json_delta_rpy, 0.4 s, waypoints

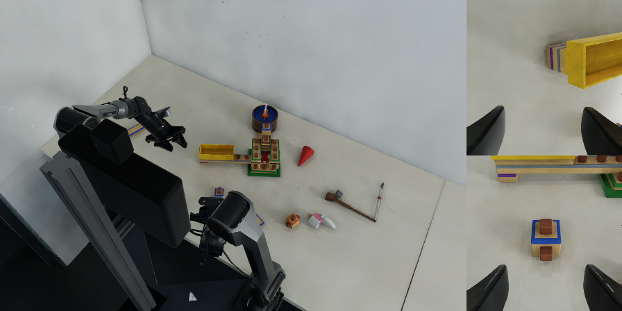R 170 -17 57, 75 43 -51, 49 -87 -2, 57. L 274 223 113, 25 -44 -86, 31 -81 50, 56. Camera -346 -411 1176, 51 33 -79, 53 -85 -1

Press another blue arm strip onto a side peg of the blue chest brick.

{"right": {"position": {"x": 1.6, "y": 1.9, "z": -1.9}, "rotation": {"roll": 0.1, "pitch": -0.7, "yaw": 0.1}, "grip": 0.59}, "left": {"position": {"x": -3.6, "y": 3.1, "z": 0.8}, "rotation": {"roll": -0.1, "pitch": 1.0, "yaw": 1.0}, "grip": 0.58}}
